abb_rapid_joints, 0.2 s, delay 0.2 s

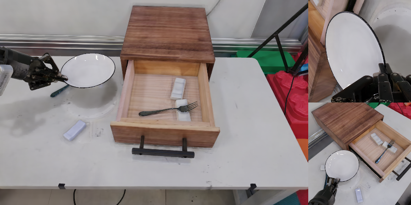R joints -96 1 326 -119 -71 -81 -90, 447 259 142, 59 -40 -71, -59 38 -71, 5. Camera 113 -214 622, 59 25 -77, 41 -91 1
MoveAbsJ [-96.3,0.7,326.1,-119.1,-71.0,-81.2,-89.9], vmax, fine, tool0;
g_MoveTo 4.5;

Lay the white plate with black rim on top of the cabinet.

MoveAbsJ [-100.5,-16.1,324.6,-112.2,-67.8,-70.4,-85.2], vmax, fine, tool0;
g_MoveTo 0.0;
